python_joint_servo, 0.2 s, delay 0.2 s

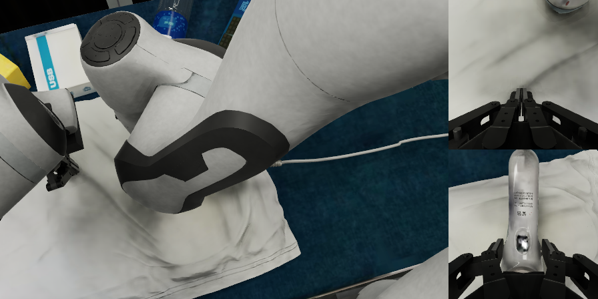R joints 10 3 30 -149 -12 142 107, 312 3 90, -4 -17 -98, -98 19 1, 50. L joints -12 8 2 -158 -42 164 73, 373 198 28, 1 -18 -98, -100 -4 0, 1. Camera -8 22 849, 39 -10 -92, -24 -97 0
right.servo_j([0.183, 0.046, 0.528, -2.600, -0.209, 2.484, 1.863])
right.gripper.move(0.050)
left.servo_j([-0.205, 0.147, 0.035, -2.752, -0.730, 2.868, 1.282])
left.gripper.move(0.001)

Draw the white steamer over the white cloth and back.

right.servo_j([0.185, 0.098, 0.515, -2.579, -0.266, 2.511, 1.921])
right.gripper.move(0.010)
left.servo_j([-0.196, 0.191, 0.021, -2.728, -0.747, 2.886, 1.298])
left.gripper.move(0.000)
